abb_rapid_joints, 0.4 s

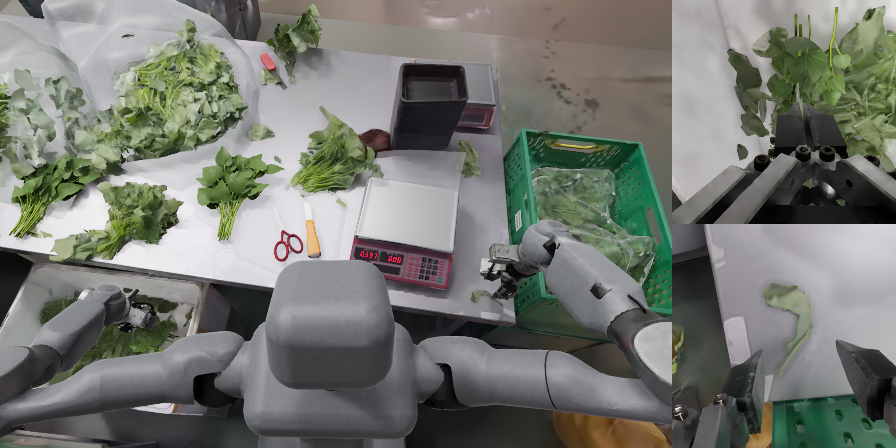R joints -49 -44 -5 121 40 -6 -55, 258 -448 75, 0 1 -100, 100 -9 0, 50. L joints 25 17 54 -101 17 -12 33, 192 626 -147, 9 12 -99, -96 27 -5, 3. Camera -86 -6 1095, 47 1 -88, 2 -100 0
T_ROB_R: MoveAbsJ [-49.4,-44.3,-4.8,120.5,39.6,-5.9,-54.8], vmax, fine, tool0;
T_ROB_R: g_MoveTo 49.8;
T_ROB_L: MoveAbsJ [25.0,16.5,53.8,-101.0,16.6,-11.6,33.5], vmax, fine, tool0;
T_ROB_L: g_MoveTo 3.5;

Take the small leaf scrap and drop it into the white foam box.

T_ROB_R: g_MoveTo 50.4;
T_ROB_L: MoveAbsJ [27.5,7.3,57.0,-93.5,19.0,-7.2,31.3], vmax, fine, tool0;
T_ROB_L: g_MoveTo 0.8;
